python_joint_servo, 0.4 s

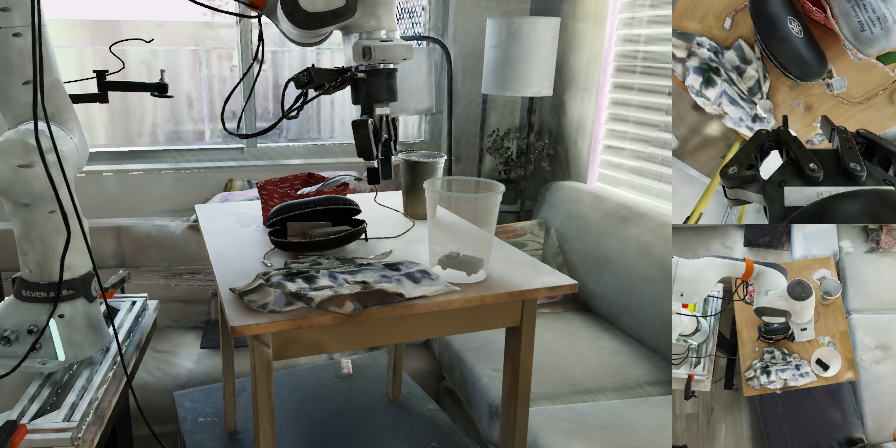R joints 4 -7 -5 -122 -10 120 33, 536 -48 128, 8 -12 -99, 50 86 -7, 50. Camera 389 -972 327, 8 95 -29, 100 -8 0
arm.servo_j([0.063, -0.124, -0.096, -2.132, -0.171, 2.092, 0.581])
arm.gripper.move(0.050)

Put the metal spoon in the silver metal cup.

arm.servo_j([0.015, -0.016, -0.161, -2.037, -0.075, 1.975, 0.358])
